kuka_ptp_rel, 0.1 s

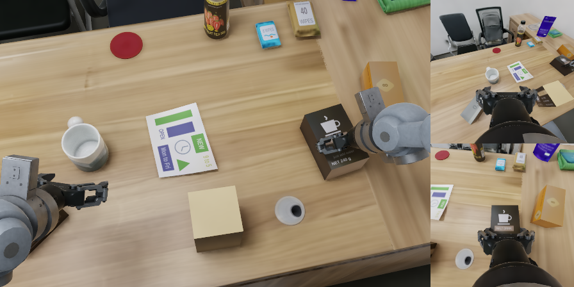R joints -137 -41 54 102 127 -11 20, 486 -323 51, 38 5 -93, 13 -99 0, 96. L joints 91 20 -36 -131 -119 25 -28, 436 240 236, 54 -20 -82, -34 -94 0, 102. Camera 113 49 1013, 40 -8 -91, -20 -98 0

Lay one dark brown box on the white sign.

R: PTP_REL {A1 1.38, A2 0.16, A3 -0.20, A4 0.84, A5 -0.84, A6 -0.78, A7 -0.23}
R: GRIP(88.5)
L: GRIP(101.8)
